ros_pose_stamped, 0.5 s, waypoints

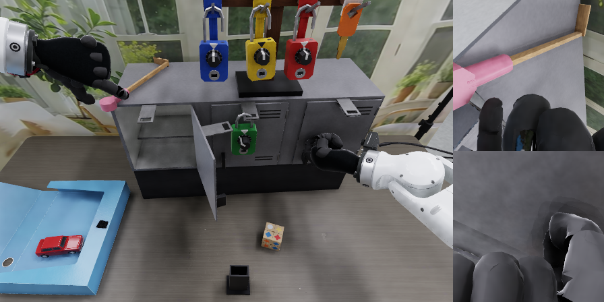R 603 -246 238, 98 -7 -21, -7 -100 1, 0, tips -17 -150 191, -13 -144 183, -16 -120 109, -5 -119 103, 9 -115 89. L 570 252 399, 44 16 -89, 34 -94 0, 42, tips -42 147 179, -25 190 179, -9 140 101, 4 137 77, 16 137 66. Camera 78 -9 697, 73 0 -69, 0 -100 0
right_pose: {position: {x: 0.6031, y: -0.2462, z: 0.2378}, orientation: {x: 0.778, y: -0.024, z: 0.628, w: 0.023}}
right_gripper: {position: 0.0000}
right_thumb: {thumb_x: -0.0170, thumb_y: -0.1502, thumb_z: 0.1908}
right_index: {index_x: -0.0129, index_y: -0.1436, index_z: 0.1829}
right_middle: {middle_x: -0.0159, middle_y: -0.1198, middle_z: 0.1091}
right_ring: {ring_x: -0.0049, ring_y: -0.1189, ring_z: 0.1030}
right_little: {little_x: 0.0089, little_y: -0.1151, little_z: 0.0892}
left_pose: {position: {x: 0.5697, y: 0.2516, z: 0.3995}, orientation: {x: -0.956, y: -0.169, z: -0.236, w: 0.042}}
left_gripper: {position: 0.0419}
left_thumb: {thumb_x: -0.0424, thumb_y: 0.1471, thumb_z: 0.1794}
left_index: {index_x: -0.0254, index_y: 0.1901, index_z: 0.1788}
left_middle: {middle_x: -0.0087, middle_y: 0.1397, middle_z: 0.1015}
left_ring: {ring_x: 0.0044, ring_y: 0.1369, ring_z: 0.0769}
left_little: {little_x: 0.0158, little_y: 0.1368, little_z: 0.0657}

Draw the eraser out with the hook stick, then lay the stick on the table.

right_thumb: {thumb_x: -0.0174, thumb_y: -0.1506, thumb_z: 0.1906}
right_index: {index_x: -0.0132, index_y: -0.1443, index_z: 0.1834}
right_ring: {ring_x: -0.0049, ring_y: -0.1189, ring_z: 0.1029}
right_little: {little_x: 0.0090, little_y: -0.1150, little_z: 0.0894}
left_pose: {position: {x: 0.5714, y: 0.2516, z: 0.3749}, orientation: {x: -0.955, y: -0.173, z: -0.238, w: 0.041}}
left_gripper: {position: 0.0231}
left_thumb: {thumb_x: -0.0361, thumb_y: 0.1520, thumb_z: 0.1787}
left_index: {index_x: -0.0208, index_y: 0.1824, index_z: 0.1764}
left_little: {little_x: 0.0157, little_y: 0.1370, little_z: 0.0655}
